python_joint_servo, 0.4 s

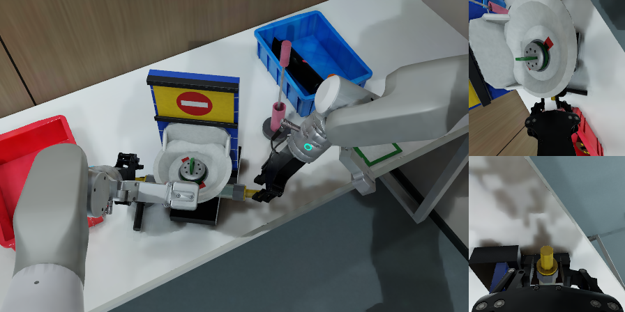R joints 92 17 -120 -68 -84 -36 -9, 520 0 83, 20 40 -90, -82 57 7, 31. L joints -78 32 103 -49 -1 -18 -30, 641 196 89, 46 -39 -80, -67 44 -60, 28. Camera 151 252 830, 50 -26 -83, -46 -89 0
right.servo_j([1.602, 0.300, -2.088, -1.182, -1.465, -0.629, -0.155])
right.gripper.move(0.031)
left.servo_j([-1.369, 0.554, 1.792, -0.852, -0.014, -0.312, -0.523])
left.gripper.move(0.028)

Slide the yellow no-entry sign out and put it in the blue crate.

right.servo_j([1.745, 0.470, -2.030, -1.345, -1.483, -0.561, -0.169])
left.servo_j([-1.365, 0.761, 1.721, -1.234, 0.054, -0.047, -0.164])
left.gripper.move(0.005)
